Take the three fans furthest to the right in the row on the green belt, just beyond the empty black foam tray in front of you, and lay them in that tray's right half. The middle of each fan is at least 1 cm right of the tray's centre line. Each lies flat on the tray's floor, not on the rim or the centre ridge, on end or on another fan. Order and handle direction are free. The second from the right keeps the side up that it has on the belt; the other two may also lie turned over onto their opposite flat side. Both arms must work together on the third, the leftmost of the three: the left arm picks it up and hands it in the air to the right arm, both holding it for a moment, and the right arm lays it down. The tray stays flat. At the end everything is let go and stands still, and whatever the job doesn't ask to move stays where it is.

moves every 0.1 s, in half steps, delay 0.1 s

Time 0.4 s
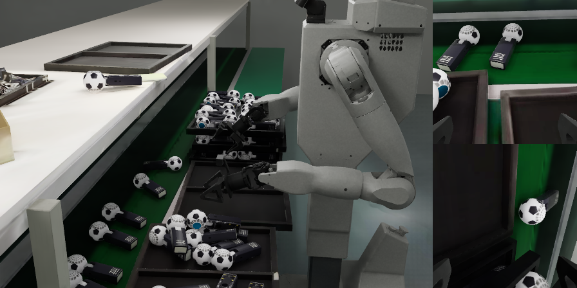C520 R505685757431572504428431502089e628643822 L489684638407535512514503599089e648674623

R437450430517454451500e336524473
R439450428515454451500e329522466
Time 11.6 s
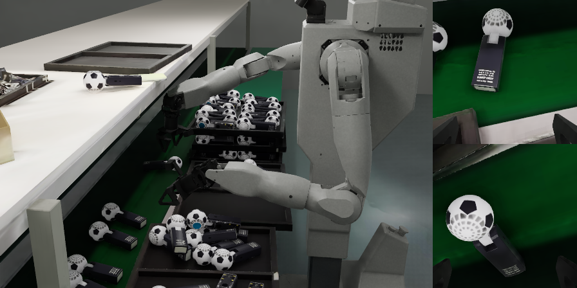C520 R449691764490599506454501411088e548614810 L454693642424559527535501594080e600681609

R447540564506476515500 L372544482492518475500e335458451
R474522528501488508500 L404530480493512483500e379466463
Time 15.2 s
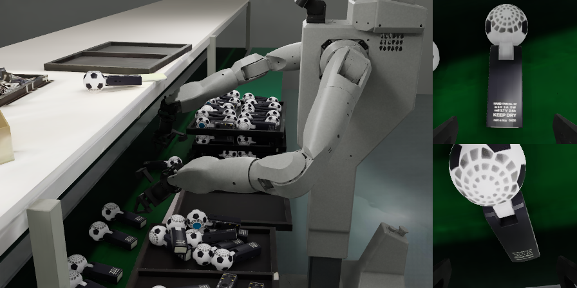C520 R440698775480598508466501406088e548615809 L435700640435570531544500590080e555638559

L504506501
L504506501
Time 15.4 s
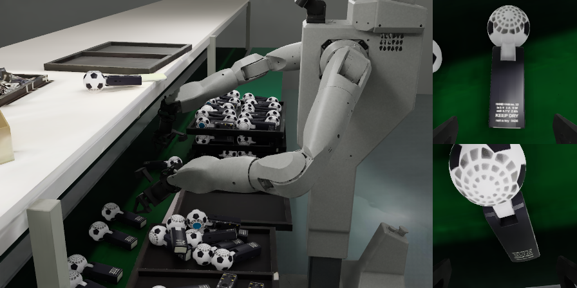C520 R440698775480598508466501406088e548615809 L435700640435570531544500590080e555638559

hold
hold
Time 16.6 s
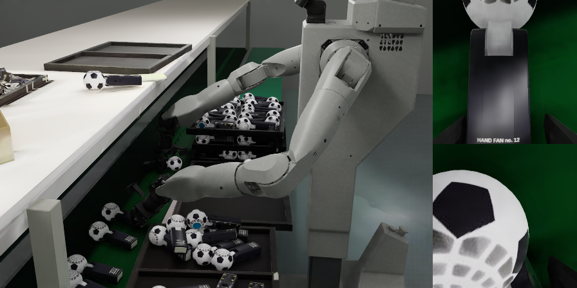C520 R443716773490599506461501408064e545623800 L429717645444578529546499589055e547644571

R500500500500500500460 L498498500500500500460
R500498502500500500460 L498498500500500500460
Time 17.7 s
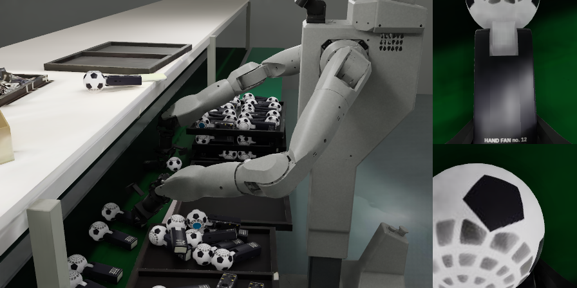C520 R443715773491599506459501409050e545623801 L429716644444578529546499589044e547643571

R512406482498538502490 L518424501509500519490
R514392482501546504490 L524412499509500521490
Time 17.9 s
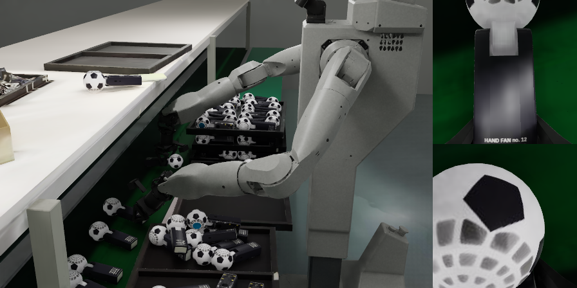C520 R445709771493600506449502414050e546621803 L431711645441575531546499589044e549642568

R538412470500548502490 L550422507511506519490
R561440463500548502490 L571438514509512517490
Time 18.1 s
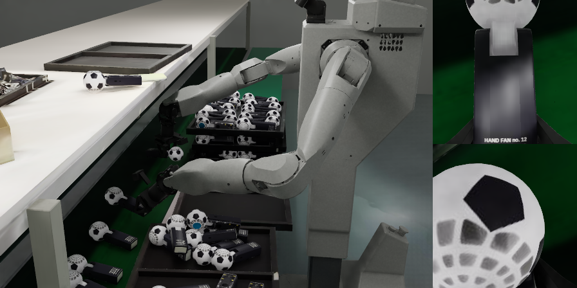C520 R447698768493599508435501424050e548619806 L434702646436569534546499589044e553640563

R588472449500546500490 L592470523505520509490
R605496444500546498490 L603498526503524504490
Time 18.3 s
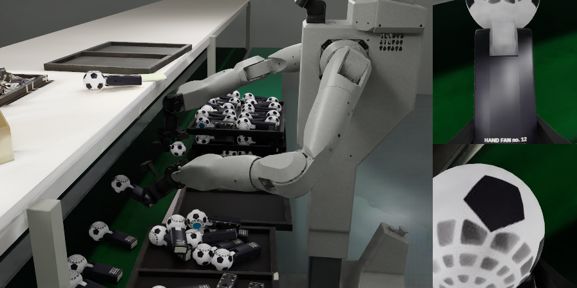C520 R453692763492599509422500437050e550618809 L440695648434564539551499586044e557637558

R612504439500548498490 L605508527502524502490
R612502439500548498490e541528518 L603506529503524504490
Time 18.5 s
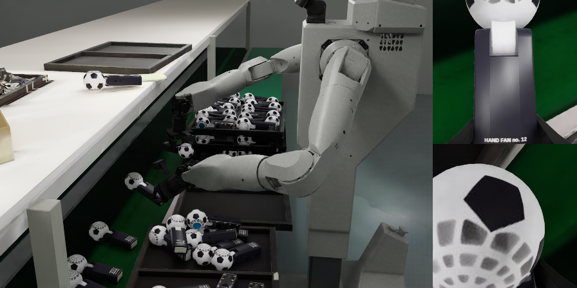C520 R464692757494599510412500452050e554619812 L451696651437563545558499582044e561634553

R608496438498546498490e537524515 L602502532503524504490
R604496438498546500490 L599500530503522504490
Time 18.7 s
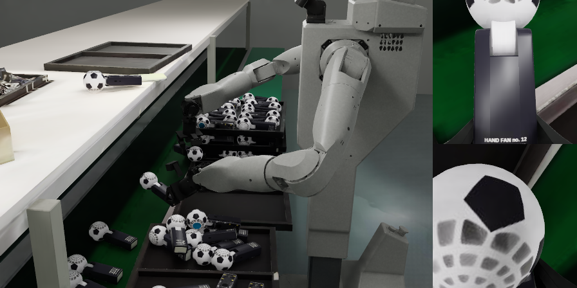C520 R475692751497599511405501468050e558622814 L462697654441563551565499576044e565632550

R595518448500542500490 L599498530503522506490
R580536454500536500490 L604502531503524504490
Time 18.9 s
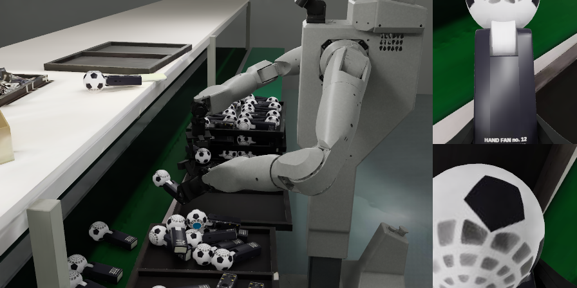C520 R485692744499599510401500485050e561624815 L472697657444561556570499571044e568630547

R547572475500520498490 L604504531504524501490
R519600491 L602502532505524503490
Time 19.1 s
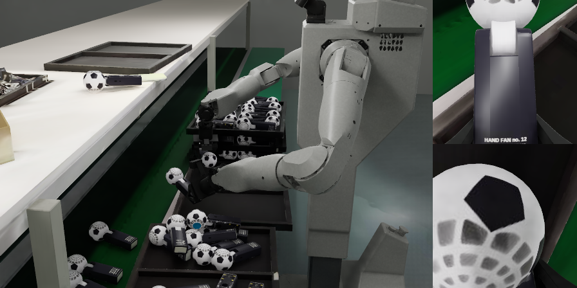C520 R492696741499599510400500496050e563627814 L482698660449560561576499565044e571628545

R506584499 L585500528503520504490
R507554495 L570500522502516502490
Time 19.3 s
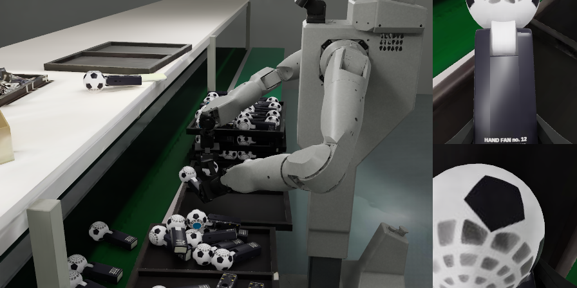C520 R493706741500599511400500498050e565632813 L492698663453559566581500558044e573626543

R503520493 L534496513502508502490
R493500495e503512493 L511494505
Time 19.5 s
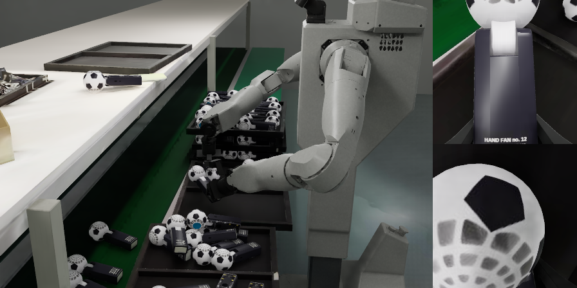C520 R494712741501599511400502497050e566634812 L498699665456559568584500554044e574626542

R494494499e505510495 L498494502
L498494502
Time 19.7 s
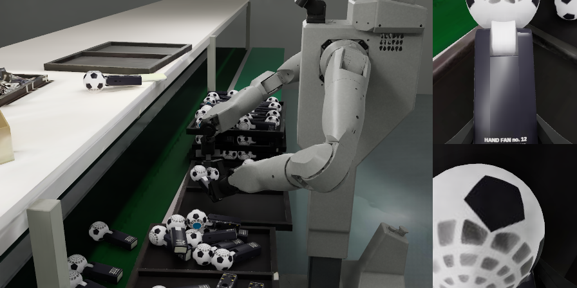C520 R493711741500599511400500498050e566635811 L499699665457559568584499554044e574625542

R506502497 L500494502
L500494502
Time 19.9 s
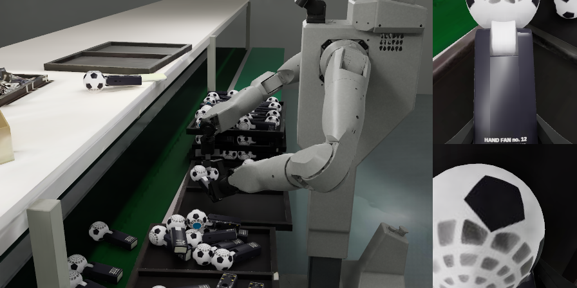C520 R493711741500599511400500498050e567635811 L499699665457559568584499554044e575625542

L498496502
hold
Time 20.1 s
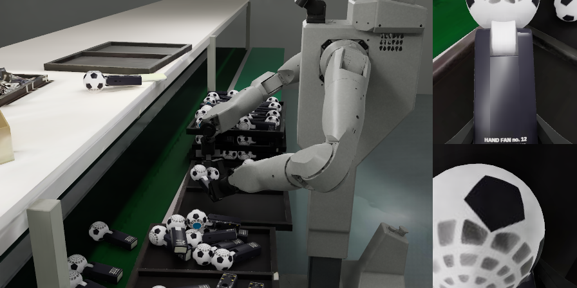C520 R493711741501599511400501498050e567636811 L499698665457559569584499554044e575625542

hold
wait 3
R500500500500500500522
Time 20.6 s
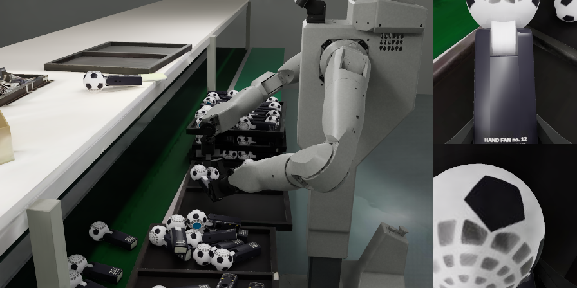C520 R493711741501599511400501498050e567636811 L499698665457558569584500554044e575625542

R500500500500500500522
R500500500500500500520
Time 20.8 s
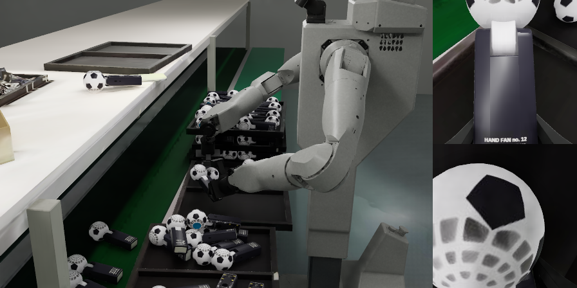C520 R493711741500599511400501498059e567636811 L499698665457558569584500554044e574625542

hold
hold
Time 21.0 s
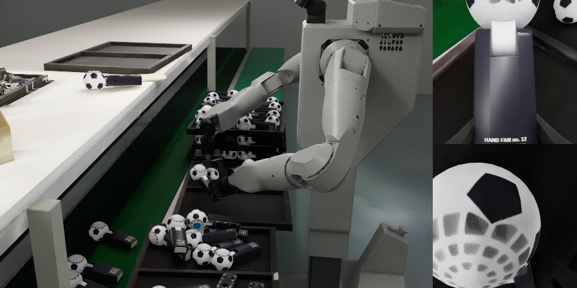C520 R493711741500599511400501498070e567636811 L499698665457558569584500554044e574625542

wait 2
R499468494
R499434490
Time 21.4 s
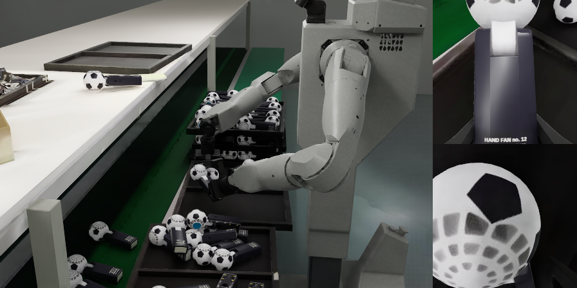C520 R493710740501599511400501497070e566635811 L499698665457558569584500554044e574625542

R489396479
R478378477
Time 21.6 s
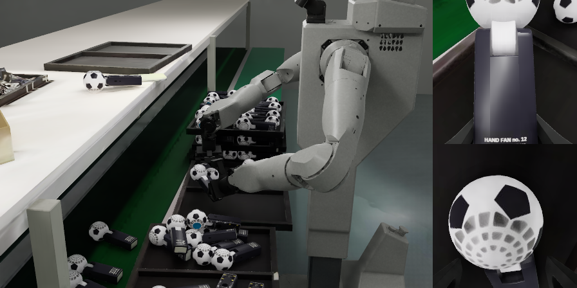C520 R495703737503599510400503497070e564633811 L499698665457558569584500554044e574625542

R472400460497482505519
R467428442490464503519
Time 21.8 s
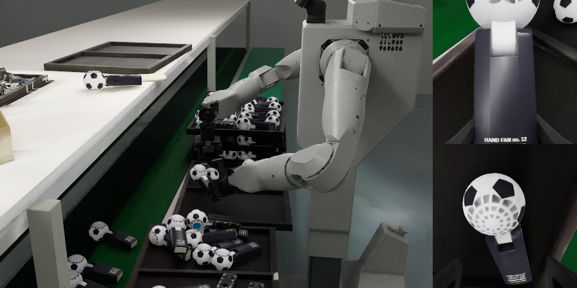C520 R492691735501599510400502495075e561628812 L499698665457558569584500554044e574625542

R470458421488456498510
R472472407485454496500
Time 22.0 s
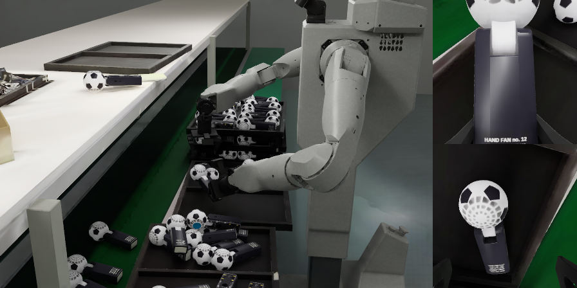C520 R489685729499600507402500481088e556626810 L499698665457558569584500554044e574625542

R466474404486454498500
R466472402486454498500e438476446
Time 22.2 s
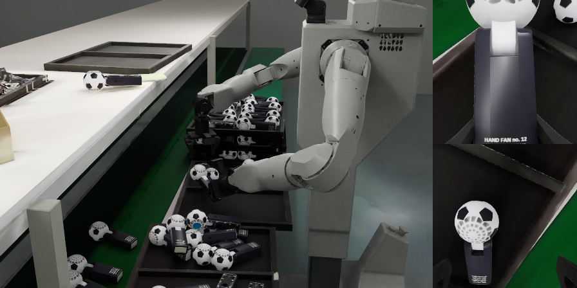C520 R487683720501600502407501464088e552626805 L499698665457558569584500554044e574625542

R462472404486454498500e433468445
R458466407486454498500
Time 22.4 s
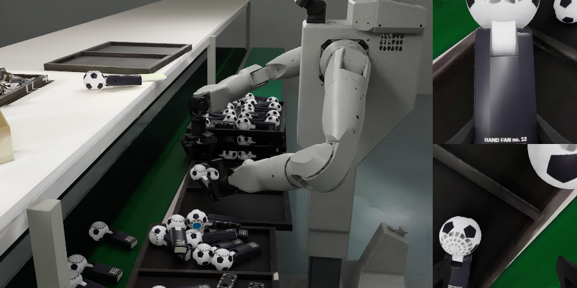C520 R485681710503600497414501449088e546625800 L499698665457558569584500554044e574625542

R466466408486454500500
R487474409486454498500
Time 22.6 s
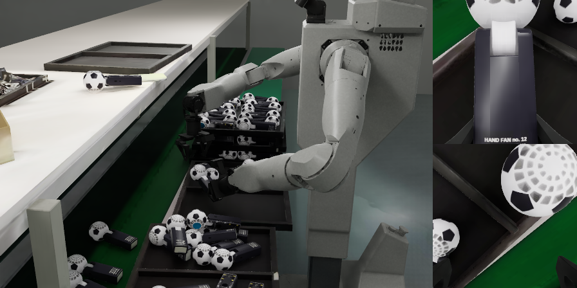C520 R480678702504600492424498435088e540623794 L499698665457558569584500554044e574625542

R514482429488462498500
R531486449490470497500e482478488
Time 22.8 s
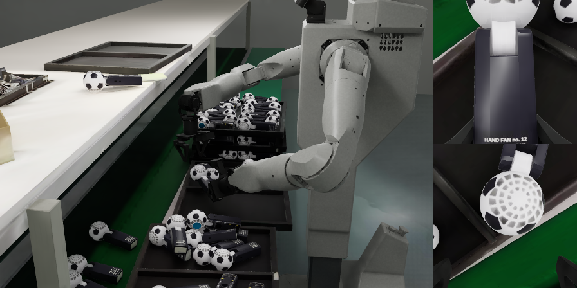C520 R480675693506599489435495424088e537622789 L499698665457558569584500554044e574625542

R521494481496484499500e490478503
R500494500
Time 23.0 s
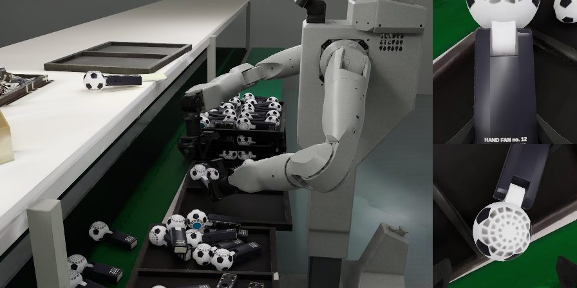C520 R484675688509599486443494418088e535622788 L499698665457558569584500554044e574625542

R490492503
R494498503
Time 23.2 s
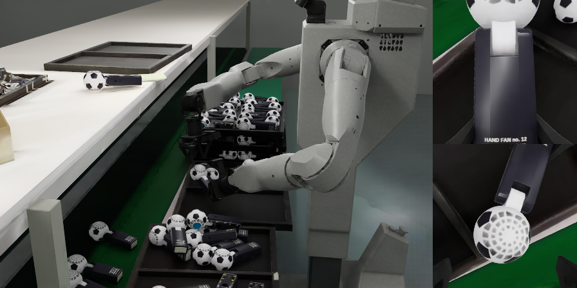C520 R484674687509599486444493418088e535620788 L499698665457558569584500554044e574625542

R497502505
R497502505
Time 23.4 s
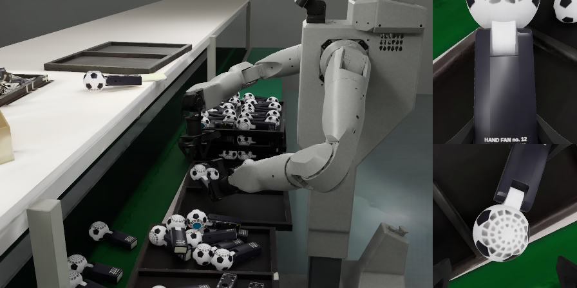C520 R483674687509599486444493418088e535620788 L499698665457558569584500554044e574625542

R497500505
hold
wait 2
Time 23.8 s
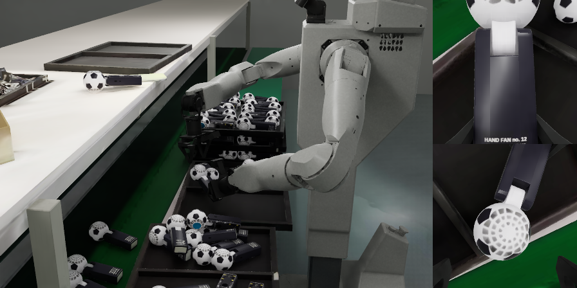C520 R483674688509599486443493418088e535620788 L499698665457558569584500554044e574625542

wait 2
R506522499
R512542498
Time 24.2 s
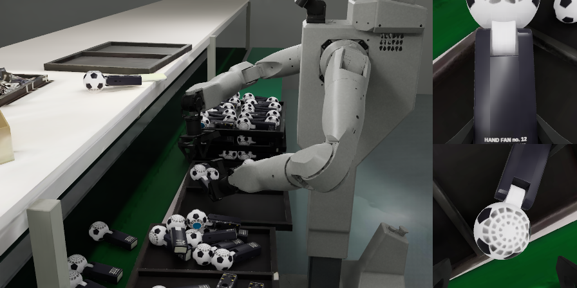C520 R483674688508599486443493418088e535620788 L499698665457558569584500554044e574625542

R514560496
R515568492
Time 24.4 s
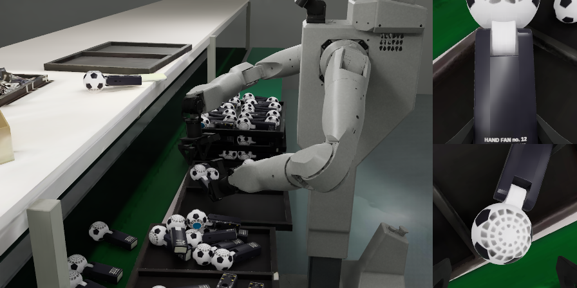C520 R483678688507599486443493418088e536622788 L499698665457558569584500554044e574625542

R511556490
R508542487
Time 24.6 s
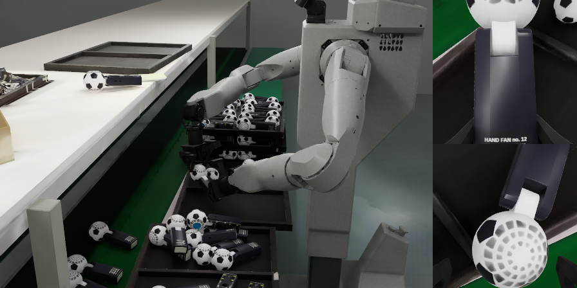C520 R484685689508599487443494418088e537624788 L499698665457558569584500554044e574625542

R506522489498498498460e497502494
R503506492498500498460e496496499
